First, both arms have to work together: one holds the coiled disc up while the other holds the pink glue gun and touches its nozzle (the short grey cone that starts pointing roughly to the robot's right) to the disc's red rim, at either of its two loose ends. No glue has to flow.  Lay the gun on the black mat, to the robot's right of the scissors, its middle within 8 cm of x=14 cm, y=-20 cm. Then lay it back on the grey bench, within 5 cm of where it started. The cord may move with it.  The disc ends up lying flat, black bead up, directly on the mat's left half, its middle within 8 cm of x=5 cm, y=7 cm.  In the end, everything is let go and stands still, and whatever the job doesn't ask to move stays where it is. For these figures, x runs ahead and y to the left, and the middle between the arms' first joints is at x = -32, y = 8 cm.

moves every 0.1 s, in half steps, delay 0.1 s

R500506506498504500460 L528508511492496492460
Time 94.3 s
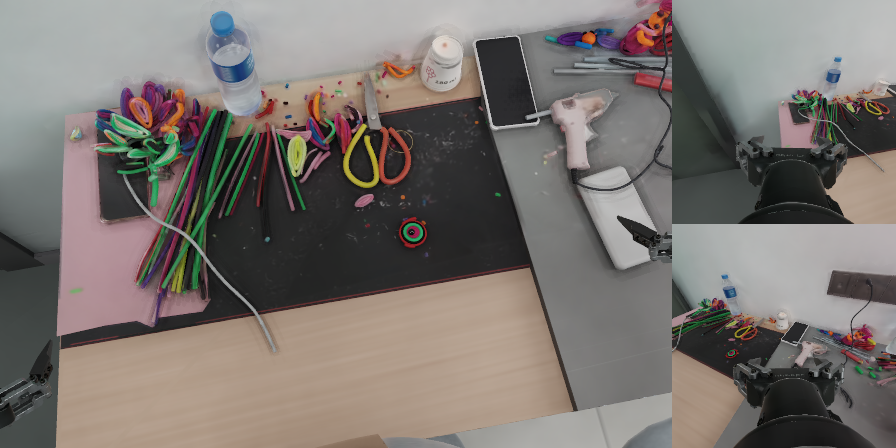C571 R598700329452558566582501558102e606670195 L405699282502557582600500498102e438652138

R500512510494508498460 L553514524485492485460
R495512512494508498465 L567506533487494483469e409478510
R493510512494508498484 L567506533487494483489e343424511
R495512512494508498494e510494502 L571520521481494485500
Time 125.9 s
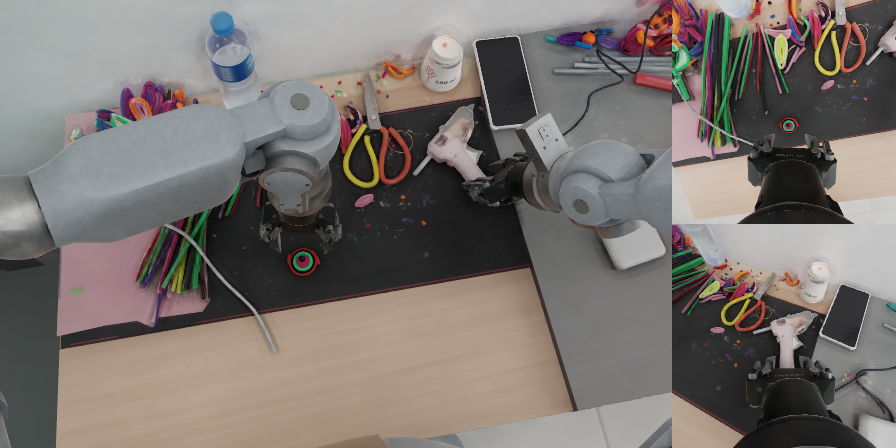C571 R555742350473588539583501556047e628607293 L489730315500599488600500497062e410632287

L500490498
L498494498
hold
hold
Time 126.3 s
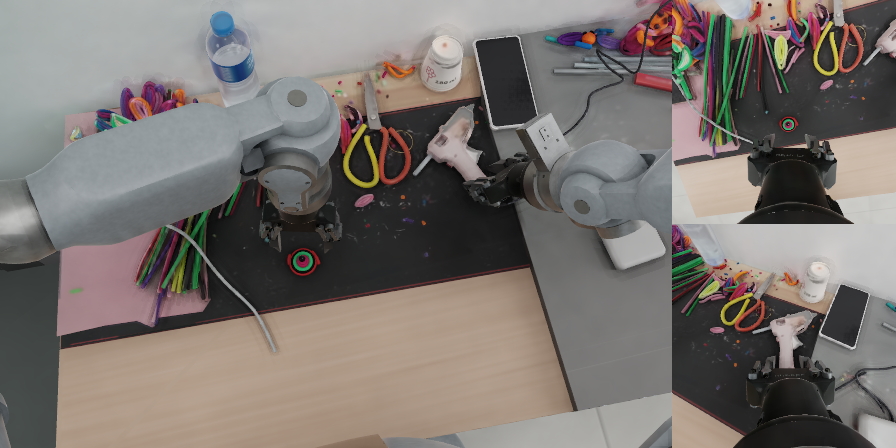C571 R555742350473588539583501556047e627607293 L489728315500599488600500497062e410633286

hold
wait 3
R500500500500500500460
R500500500500500500460
R500500500500500500463
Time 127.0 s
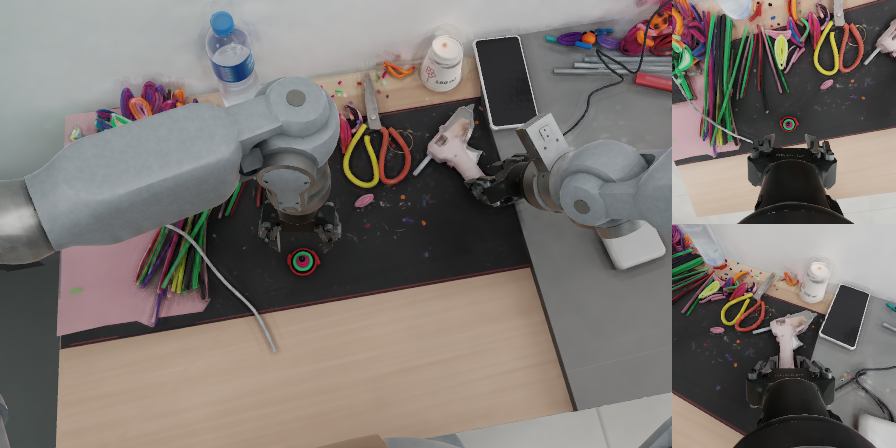C571 R555742350473588539583501556029e627607293 L489728315500599488600500497062e409633286

R500500500500500500472
R500500500500500500472
R500500500500500500472
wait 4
R500476500
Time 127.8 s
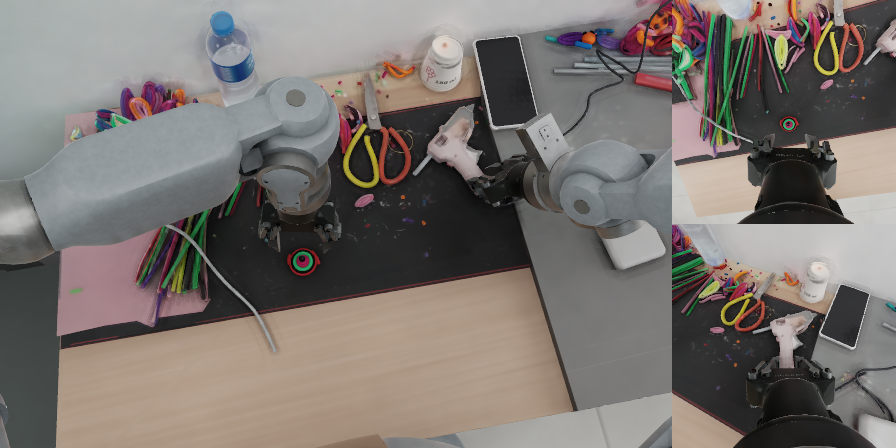C571 R555742350473588539583501556029e628606292 L489728315500599488600500497062e409633286

R500450500
R512422507502508502490
R528412511502514502490
R549438516502524502490
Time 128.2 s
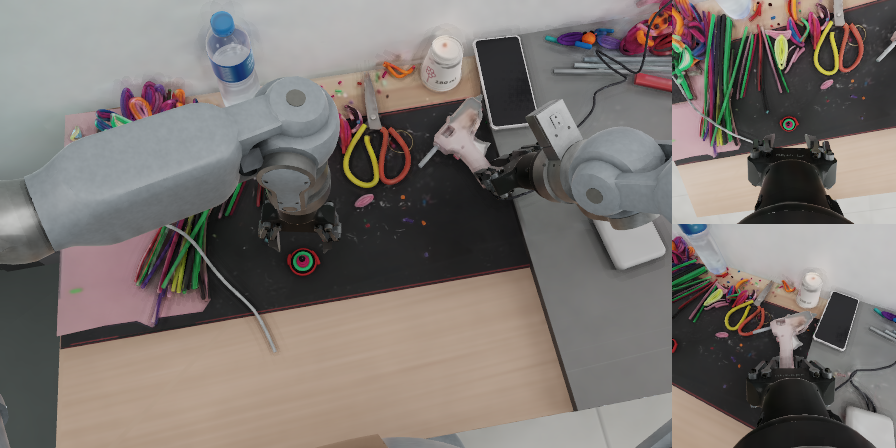C571 R558730351475588540585501552029e633604285 L489728315500599488600500497062e409633286

R561468521504532502490
R548492510502522502490
R546496510502522502490
R561496517500528502490
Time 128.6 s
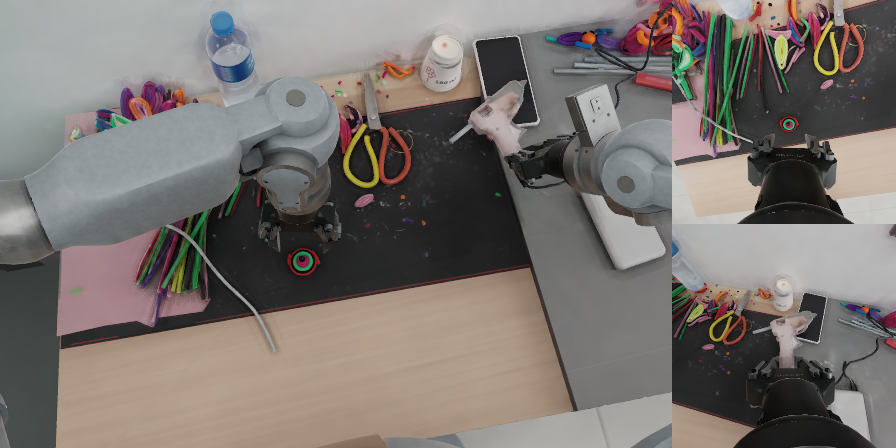C571 R568727353481588545593501536029e639605275 L489728315500599488600500497062e409633286

R549496514500522502490
R551496518502522500490
R561496519502530502490
R551496516502522500490
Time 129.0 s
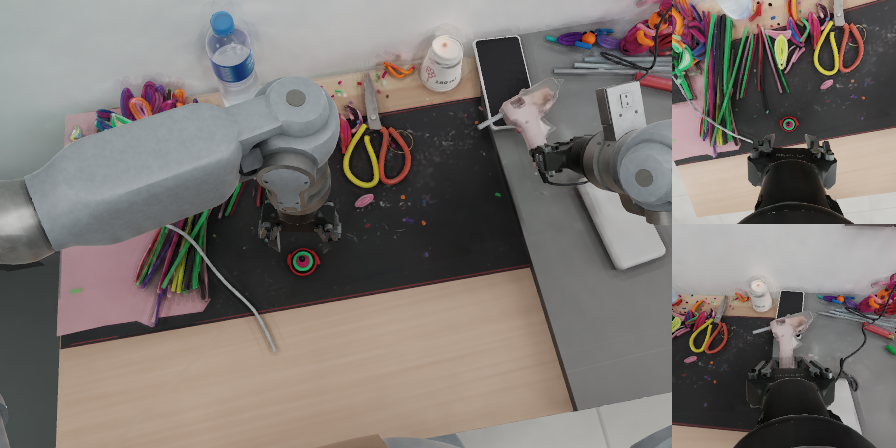C571 R580727355489588547598503518029e641606270 L489728315500599488600500497062e409633286

R551500516502522500490
R559502519502528502490
R553502517502522500490
R534518510502514500490
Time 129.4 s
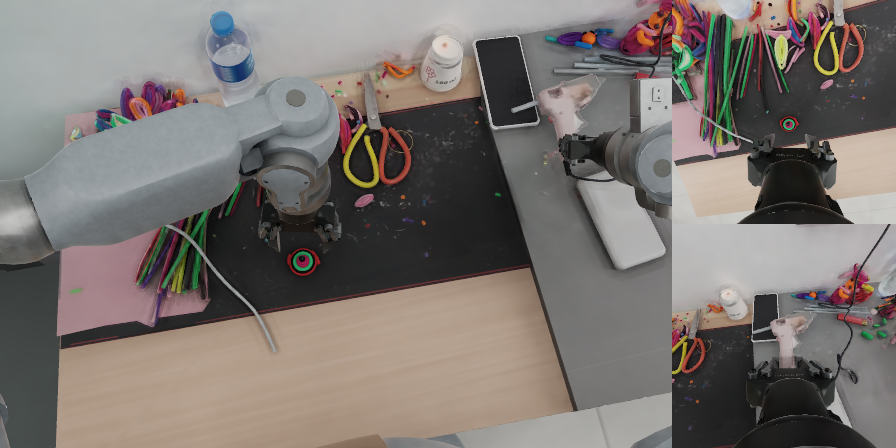C571 R590727358496587549600503503029e641607268 L489728315500599488600500497062e409633286

R522530507502510500490
R522536503500508500490
R518530503498506500490
R516524503500504498490
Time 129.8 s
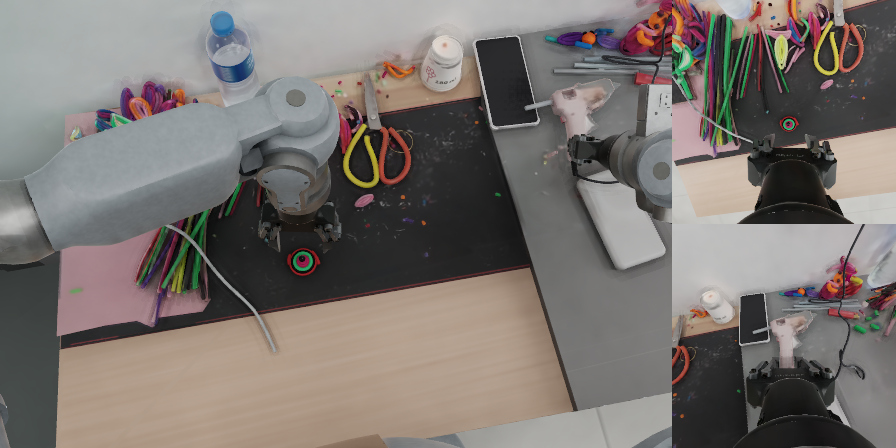C571 R594733359498587549600504496029e640607271 L489728315500599488600500497062e409633286

R508512502
R504512498
R502512500
R502514500
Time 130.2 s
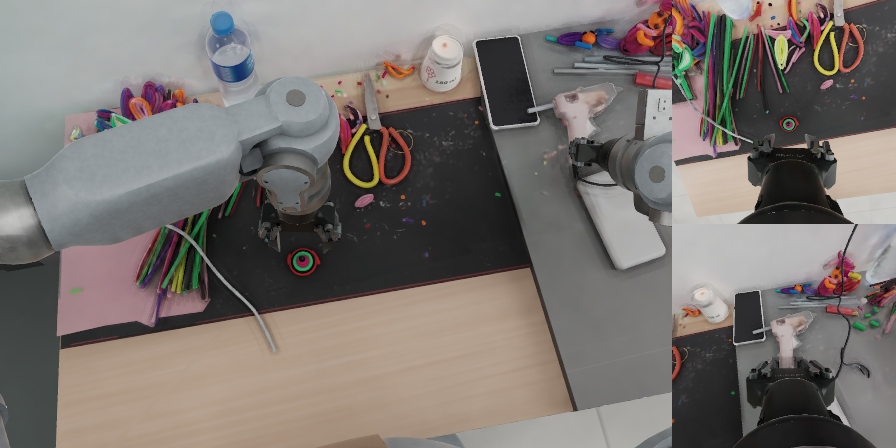C571 R594735360499587550600503496029e639607274 L489728315500599488600500497062e409633286

R502514500
R500514500
R502512500
R502510500
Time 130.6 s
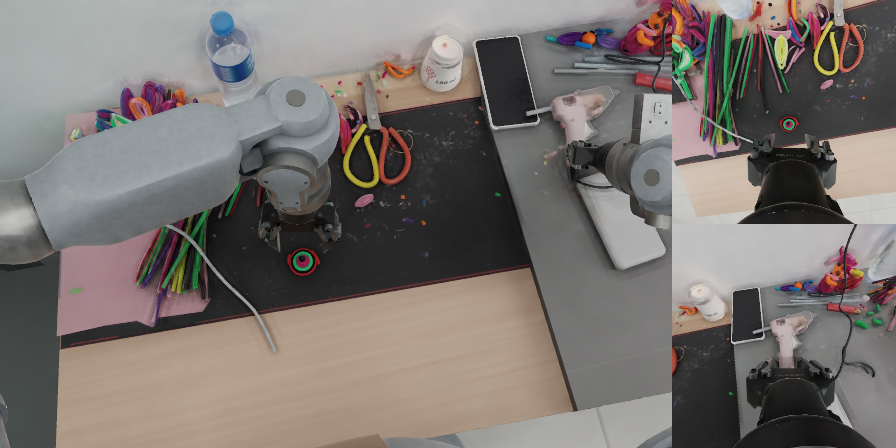C571 R594738360499587550600503496029e638607276 L489728315500599488600500497062e409633286

R502504500
hold
hold
hold
R500500500500502500530
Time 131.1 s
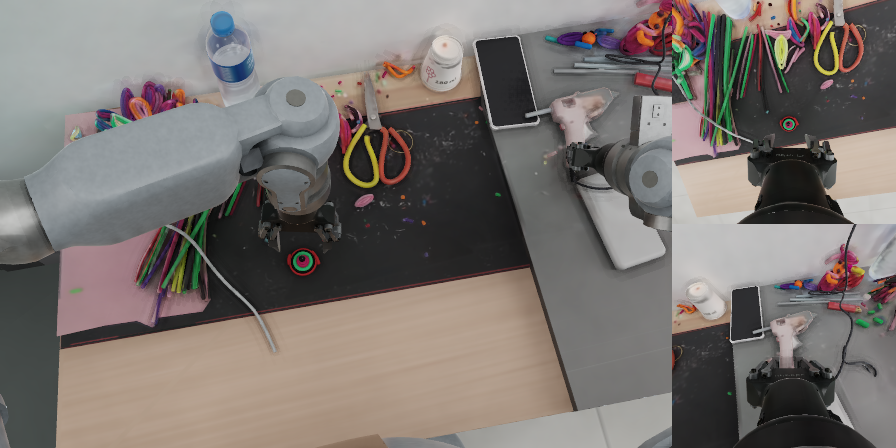C571 R595739360499587550600503496029e638607277 L489728315500599488600500497062e409633286

R500500500500502500530
R500500500500500500526
R500500500500500500510
hold
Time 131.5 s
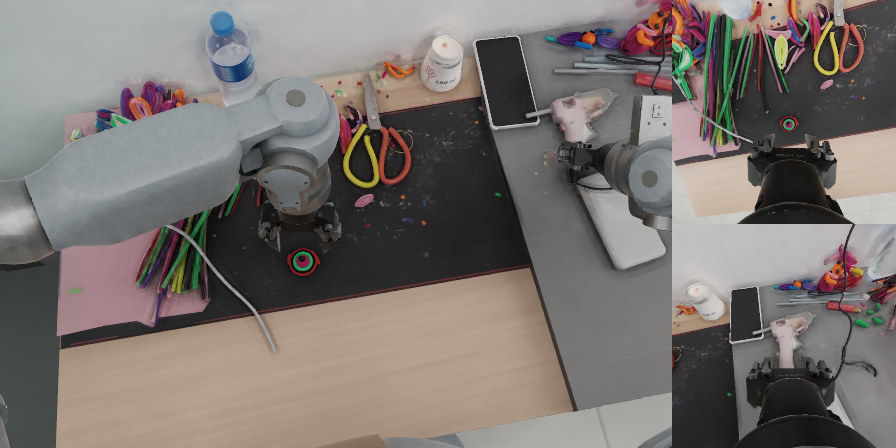C571 R595738360500587550600503495057e638607276 L489728315500599488600500497062e409633286

hold
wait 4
R500478490
R501454480
R497420470
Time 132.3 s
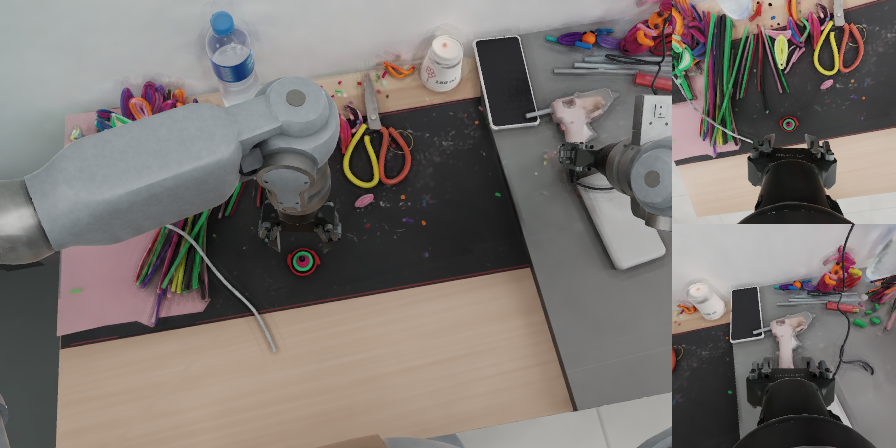C571 R595735358500587550600502495058e641609269 L489728315500599488600500497062e409633286

R496400462
R492388464
R490388465
R491430484
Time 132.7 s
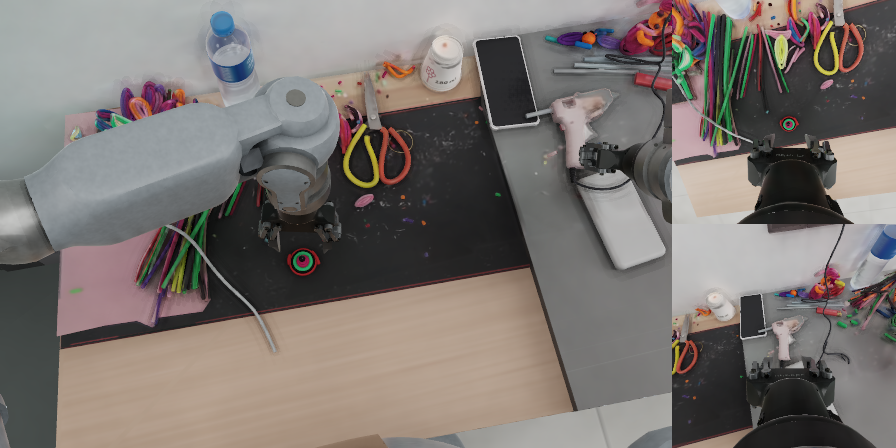C571 R596715349501587549600502495058e646615248 L489728315500599488600500497062e409633286

R492472498
hold
hold
hold
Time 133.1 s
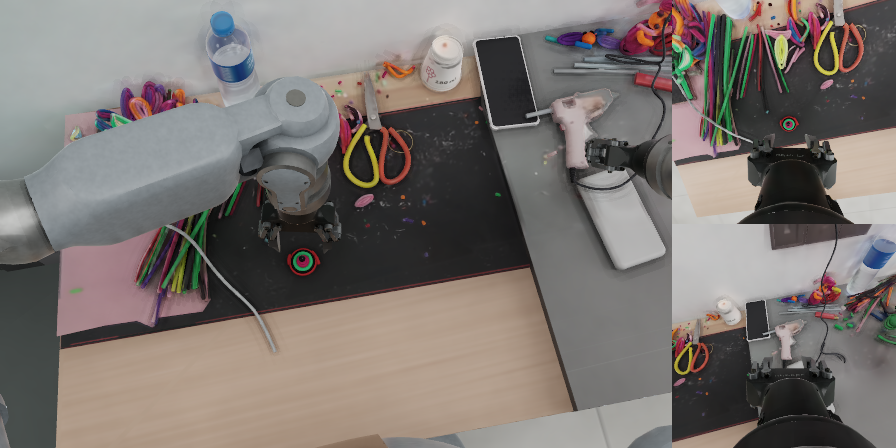C571 R595712348500587550600503495058e646619241 L489728315500599488600500497062e409633286

hold
hold
hold
hold
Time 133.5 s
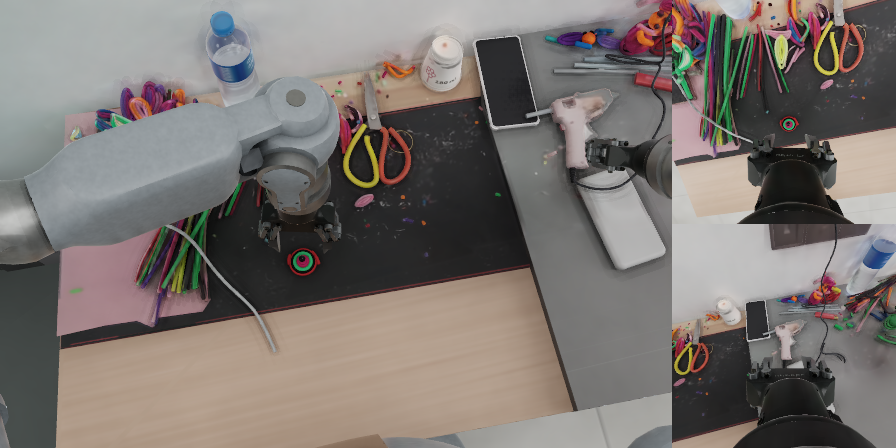C571 R595712348500587550600503495058e646619241 L489728315500599488600500497062e409633286

hold
hold
hold
hold
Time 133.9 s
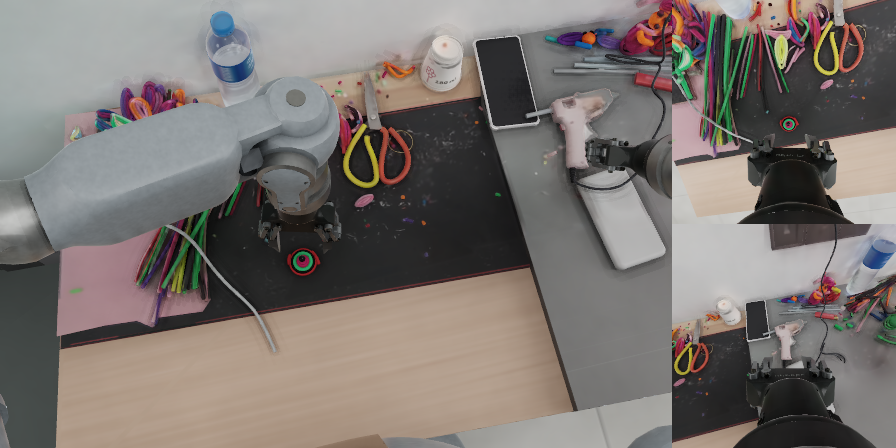C571 R595712348500587550600503495058e646619241 L489728315500599488600500497062e409633286

hold
hold
hold
hold
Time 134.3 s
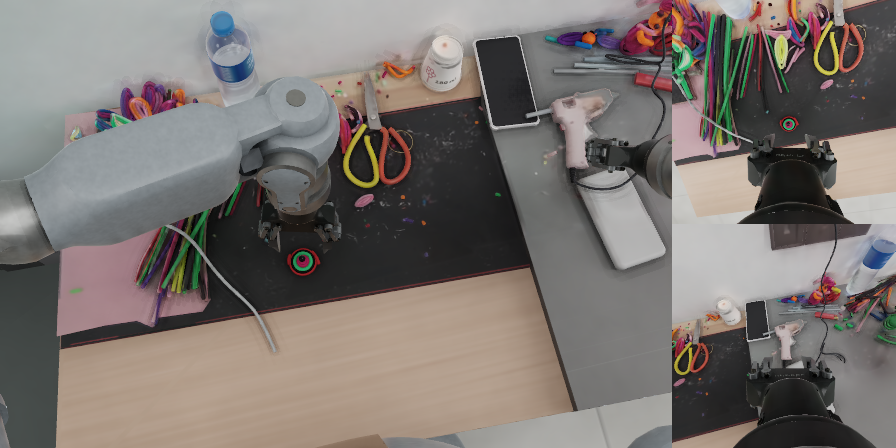C571 R595712348500587550600503495058e646619241 L489728315500599488600500497062e409633286

done
